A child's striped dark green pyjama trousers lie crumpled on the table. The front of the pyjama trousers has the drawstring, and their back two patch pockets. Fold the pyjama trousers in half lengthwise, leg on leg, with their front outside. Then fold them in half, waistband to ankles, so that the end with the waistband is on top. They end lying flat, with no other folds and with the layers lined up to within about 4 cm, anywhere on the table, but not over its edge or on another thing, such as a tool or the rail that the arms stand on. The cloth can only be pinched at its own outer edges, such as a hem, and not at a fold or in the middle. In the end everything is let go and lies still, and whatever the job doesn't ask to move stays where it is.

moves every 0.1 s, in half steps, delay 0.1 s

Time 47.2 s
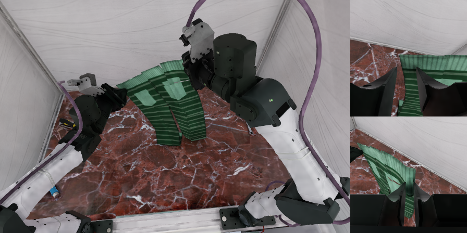C556 R508595359452523585582478553012 L448635375513504599587452490031

L500500506
L501500512
L503500516
L503496514502500500470
L503488510504502498470
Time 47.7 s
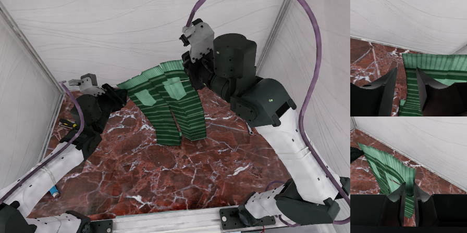C556 R508595359452523585582478553012 L448638377513506599588453491020

L502480506506502498481
L502478504506500498489
L504478504506500498489
L504478504506500498489
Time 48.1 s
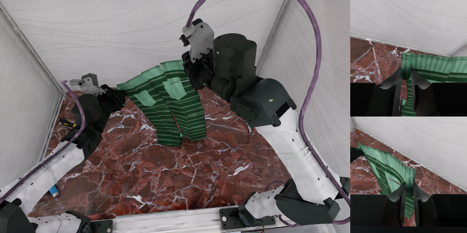C556 R508595359452523584582478553012 L448638377513506599588453491012

L504482504
L502490502
L502494500
L502496500
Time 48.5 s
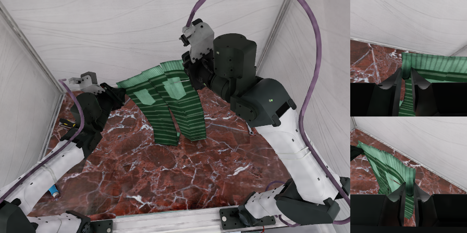C556 R508595359452523584582478553012 L448636377513505599587452490012

L502496500
hold
hold
hold
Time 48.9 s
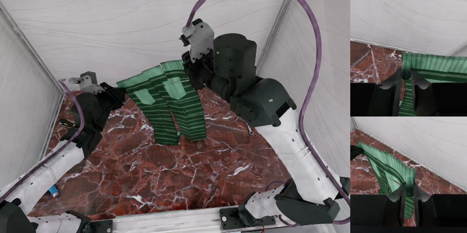C556 R508595359452523584582478553012 L448635377513504599587452490012

hold
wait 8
R500506506498502502490 L494492496496500504490
R499512512494506504490 L487484491493500509490
R498528524489514509490 L472464478486500523490
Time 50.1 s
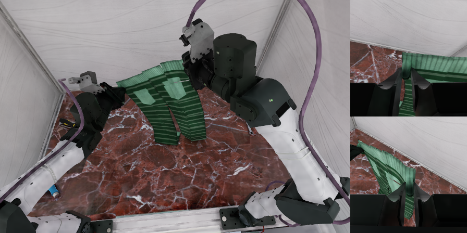C556 R508595359452523584582478553012 L448634378513504599588453490012

R495542534483522515490 L457452466479500534490
R499552544478528518490 L444444453473502542490
R502560550478532520490 L438442443468502546490
R503552544483528517490 L454474450471504536490
